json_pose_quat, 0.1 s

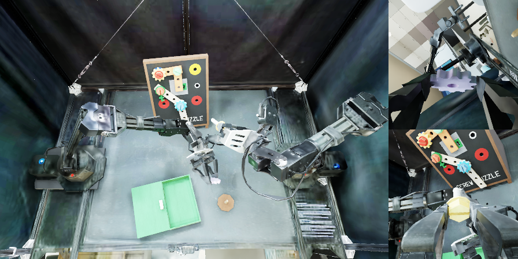R 16 -114 371, 76 46 -47, 10 -79 -61, 24. L -98 -90 168, -89 -45 -12, 36 -50 -79, 52. Camera -286 -20 962, 44 -1 -90, -1 -100 0
{"right": {"position": [0.016, -0.114, 0.371], "rotation": [0.313, -0.851, 0.094, -0.410], "gripper": 0.024}, "left": {"position": [-0.098, -0.090, 0.168], "rotation": [0.147, -0.578, -0.478, 0.645], "gripper": 0.052}}

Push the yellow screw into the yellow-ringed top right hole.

{"right": {"position": [0.012, -0.110, 0.366], "rotation": [0.308, -0.854, 0.086, -0.410], "gripper": 0.000}, "left": {"position": [-0.109, -0.104, 0.164], "rotation": [0.096, -0.648, -0.433, 0.619], "gripper": 0.011}}
